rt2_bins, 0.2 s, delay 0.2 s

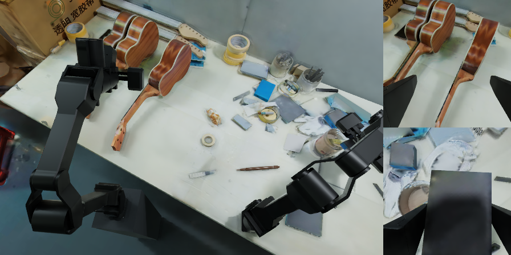R 248 -548 167, 25 -40 -88, -84 -55 1, 65. L 352 238 289, 77 2 -63, 2 -100 -1, 86. Camera -102 -23 828, 47 3 -88, 10 -99 2

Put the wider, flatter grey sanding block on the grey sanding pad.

0 93 147 116 128 128 115 83 128 128 128 128 128 128 0
